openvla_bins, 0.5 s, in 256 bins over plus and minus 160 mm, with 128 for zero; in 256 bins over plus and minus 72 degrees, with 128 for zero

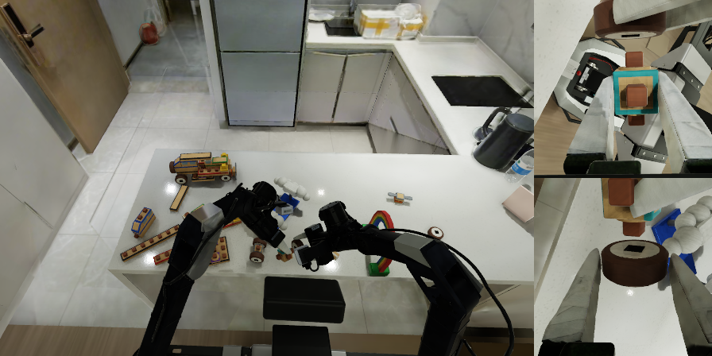R 101 214 860, -58 28 77, -35 -93 8, 51. L 49 212 838, 61 69 40, 47 9 -88, 31. Camera 957, 1 -64 -77

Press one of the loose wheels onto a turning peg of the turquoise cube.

125 128 126 128 128 128 28 128 128 128 128 128 128 0
